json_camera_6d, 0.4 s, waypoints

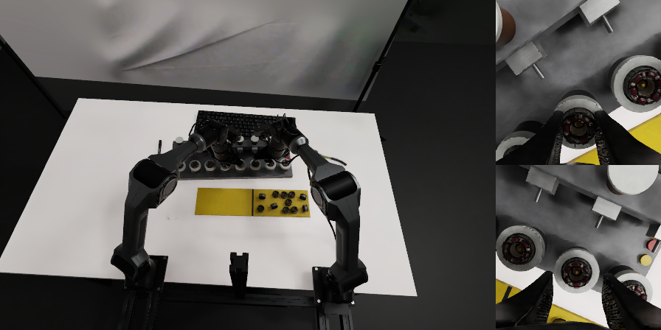R 89 -26 1027, -9 35 93, 92 -33 21, 39. L -85 -11 1047, 5 40 91, 84 47 -26, 24. Camera 983, 2 -50 -86
{"right": {"position": [0.089, -0.026, 1.027], "rotation": [-0.382, -0.876, 0.294, 0.920, -0.329, 0.213], "gripper": 0.039}, "left": {"position": [-0.085, -0.011, 1.047], "rotation": [0.536, -0.783, 0.315, 0.843, 0.474, -0.256], "gripper": 0.024}}

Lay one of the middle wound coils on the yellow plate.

{"right": {"position": [0.089, -0.026, 1.027], "rotation": [-0.381, -0.877, 0.294, 0.920, -0.329, 0.212], "gripper": 0.038}, "left": {"position": [-0.089, 0.004, 1.013], "rotation": [0.564, -0.769, 0.301, 0.824, 0.499, -0.267], "gripper": 0.012}}
